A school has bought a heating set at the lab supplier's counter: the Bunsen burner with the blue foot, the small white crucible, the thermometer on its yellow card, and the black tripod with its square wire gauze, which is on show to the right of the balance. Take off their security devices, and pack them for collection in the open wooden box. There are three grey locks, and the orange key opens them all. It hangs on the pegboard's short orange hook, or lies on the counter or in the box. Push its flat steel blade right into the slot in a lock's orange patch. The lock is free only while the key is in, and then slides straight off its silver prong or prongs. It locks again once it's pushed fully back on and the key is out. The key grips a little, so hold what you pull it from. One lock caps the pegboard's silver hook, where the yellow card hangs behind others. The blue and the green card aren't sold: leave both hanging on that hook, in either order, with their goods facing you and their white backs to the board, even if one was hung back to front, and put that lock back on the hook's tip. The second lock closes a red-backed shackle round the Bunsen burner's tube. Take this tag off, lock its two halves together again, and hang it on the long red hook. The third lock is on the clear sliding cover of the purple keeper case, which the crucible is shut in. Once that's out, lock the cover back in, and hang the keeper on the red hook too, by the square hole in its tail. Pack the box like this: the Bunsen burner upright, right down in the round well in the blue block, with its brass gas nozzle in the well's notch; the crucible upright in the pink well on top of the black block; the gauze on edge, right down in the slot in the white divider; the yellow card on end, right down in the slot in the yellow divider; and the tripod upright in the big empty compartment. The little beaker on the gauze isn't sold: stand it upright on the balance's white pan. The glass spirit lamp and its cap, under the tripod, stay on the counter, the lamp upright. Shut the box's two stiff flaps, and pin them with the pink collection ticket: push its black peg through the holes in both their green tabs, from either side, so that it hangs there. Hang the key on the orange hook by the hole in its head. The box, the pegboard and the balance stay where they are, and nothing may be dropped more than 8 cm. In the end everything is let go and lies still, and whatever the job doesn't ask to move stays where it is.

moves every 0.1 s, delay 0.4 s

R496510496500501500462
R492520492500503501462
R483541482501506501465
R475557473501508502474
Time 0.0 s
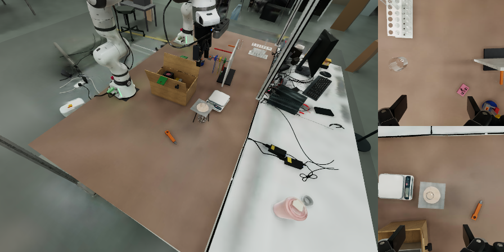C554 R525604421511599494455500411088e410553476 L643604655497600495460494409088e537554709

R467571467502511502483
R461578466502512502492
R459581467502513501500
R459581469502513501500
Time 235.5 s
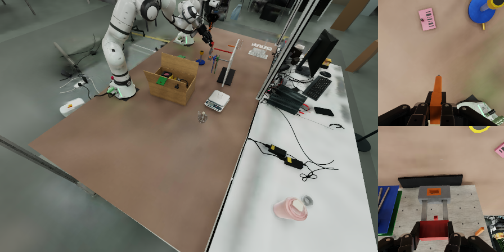C554 R563657586569568475536498593045e439576519 L563651667493599512406497466015e491557750

R560506486
R560506486501498502490
R554508489501498502490
R547510491501498502490
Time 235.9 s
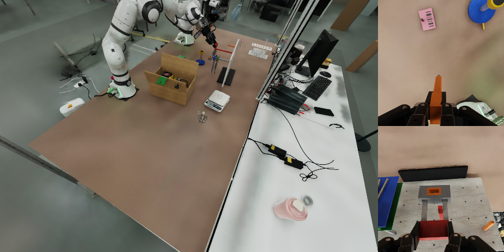C554 R572656580569567473538498593045e442579519 L563651667493599512406497466015e491557750

R535513496501498503490
R525515500502498503490
R516513503502498503490
R510509504502498503490
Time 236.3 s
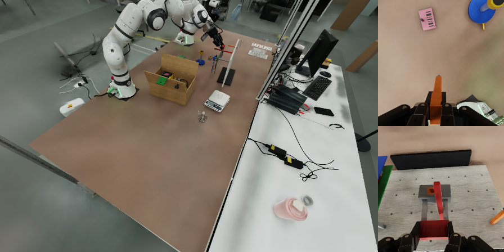C554 R587657575570566473537498593045e449588518 L563651667493599512406497466015e491557750

R507505505502498502490
R505503505502498502490
R504503505502498502490
R504503505502498502490
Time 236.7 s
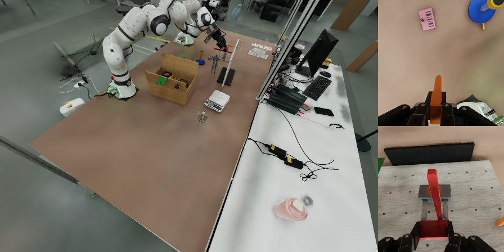C554 R593660573570566473537499593045e453594519 L563651667493599512406497466015e491557750

R504503504501498502490
R503503503
R503502501
R501502501
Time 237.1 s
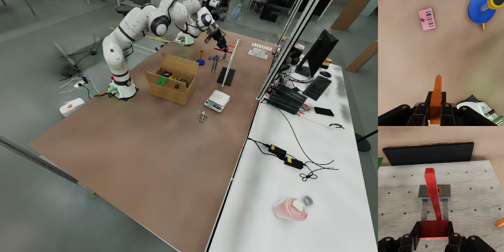C554 R594660573570567473537499593045e454595519 L563651667493599512406497466015e491557750

hold
hold
hold
hold
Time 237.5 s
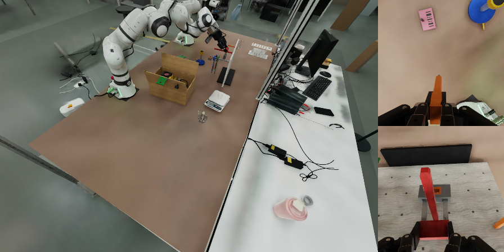C554 R595661574569568475536498593045e454596519 L563651667493599512406497466015e491557750

R499500500500500500526
R499500500500500500526
R499500500500500500526
R499500500500500500519
R499500499500500500511
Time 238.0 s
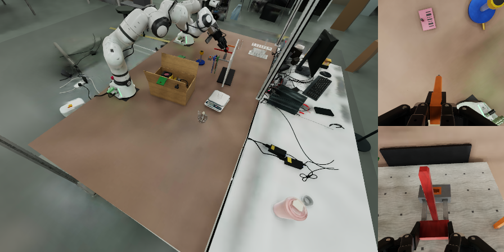C554 R595661574569568475535498593045e454597519 L563651667493599512406497466015e491557750

hold
hold
hold
hold
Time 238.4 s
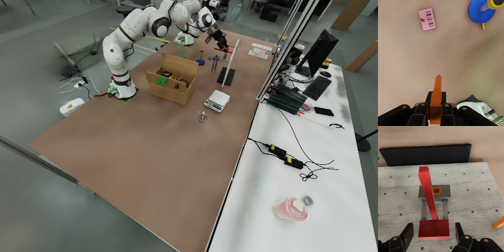C554 R595661574569568475535498594069e454596519 L563651667493599512406497466015e491557750

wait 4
R491493502
R484485505
R475477508501501500500
R468470509502502500500
R467474508506508500500
R468481506511513500500
R466489508520522499500
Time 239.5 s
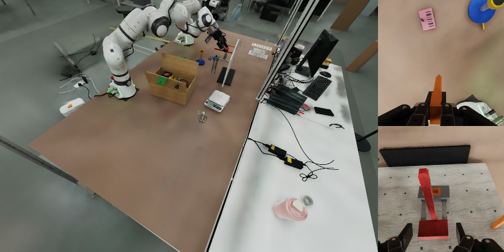C554 R594660575569568476535498594070e454595519 L563651667493599512406497466015e491557750

R465495511527529499500
R463499514532535499500
R461500516535539499500
R460501517536542499500
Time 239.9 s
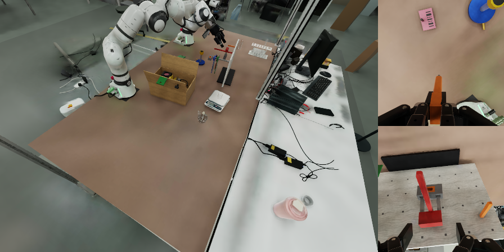C554 R587653580569569478539490591070e450589519 L563651667493599512406497466015e491557750

R459502517537544500500
R459504517536545501500
R460505517535546501500
R460507517533547502500
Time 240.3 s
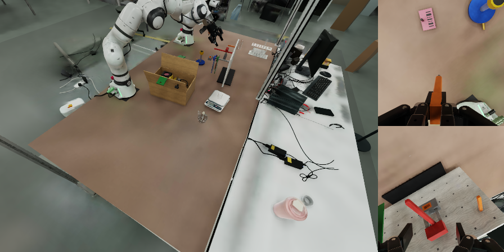C554 R578653586563576482565462566070e447585519 L563651667493599512406497466015e491557750

R460509517532547503500
R461510517530547504500
R462511516529546504500
R467510513525542504500
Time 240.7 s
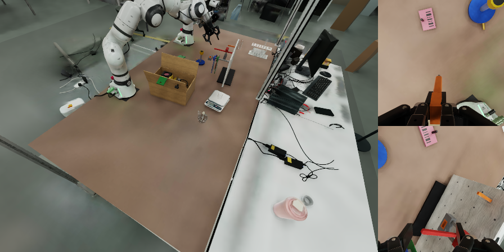C554 R568656593555582487583447515070e445583520 L563651667493599512406497466015e491557750

R470509511521537503500
R477506509516530503500
R481505507513525502500
R481505507513525502500
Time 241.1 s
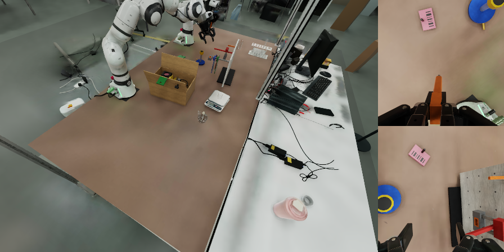C554 R558660600546588492580454460070e443581521 L563651667493599512406497466015e491557750

R480507508513526503500
R476511511516532504500
R473514514518538505500
R473515513517537505500
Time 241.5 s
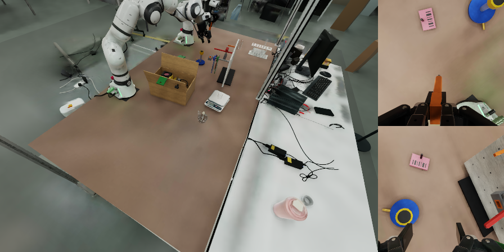C554 R552663604541591495565467431070e442581522 L563651667493599512406497466015e491557750

R475515512515535505500
R482517509512529504500
R488520506509524503500
R495521503505516502500
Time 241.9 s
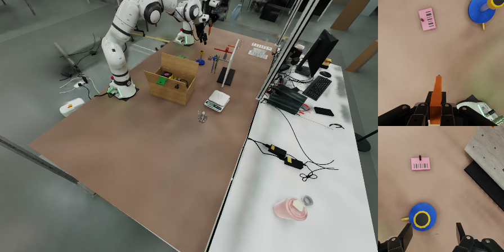C554 R545668609535594499541484410070e441581523 L563651667493599512406497466015e491557750

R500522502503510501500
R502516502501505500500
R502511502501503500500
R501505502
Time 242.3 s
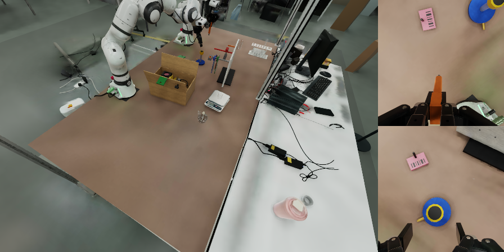C554 R540673612531595502515498401070e441581524 L563651667493599512406497466015e491557750

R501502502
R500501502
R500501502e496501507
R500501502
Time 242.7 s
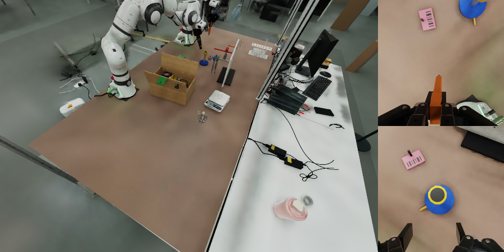C554 R540678612530595503510500401070e441582525 L563651667493599512406497466015e491557750

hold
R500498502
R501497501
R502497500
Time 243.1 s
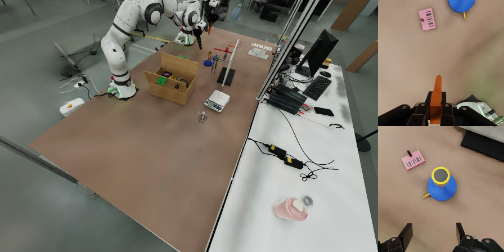C554 R540678612530595503509500400070e441582525 L563651667493599512406497466015e491557750

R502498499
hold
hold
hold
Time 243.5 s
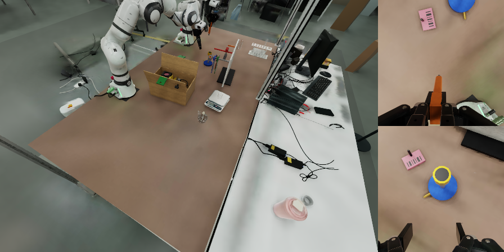C554 R540678613530595503508500400070e440583526 L563651667493599512406497466015e491557750

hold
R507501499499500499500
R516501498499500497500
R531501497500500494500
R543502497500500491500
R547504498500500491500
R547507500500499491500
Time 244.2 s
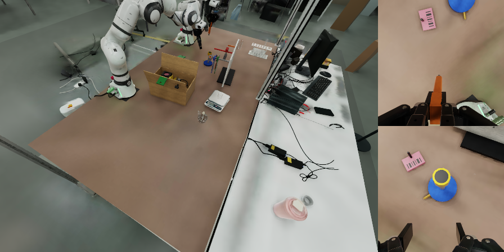C554 R541677612531595503508500400070e441583526 L563651667493599512406497466015e491557750

R539507502500498493500
R532507504499498494500
R523505504499497495500
R516503504499497496500
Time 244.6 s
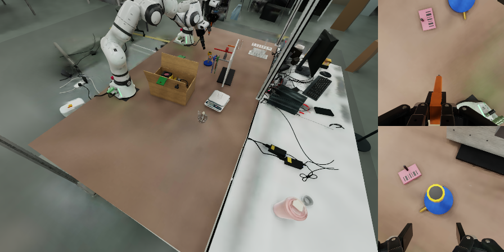C554 R550677610536593502506500400070e443586527 L563651667493599512406497466015e491557750

R511502503499498496500
R509501502499498497500
R508501502499498497500
R508502501499498497500
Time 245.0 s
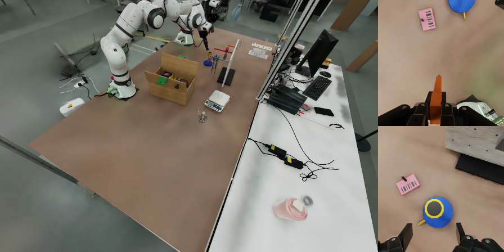C554 R557678610539592503505501400070e445590528 L563651667493599512406497466015e491557750

R507503501499498498500
R505503501
R503502501
hold
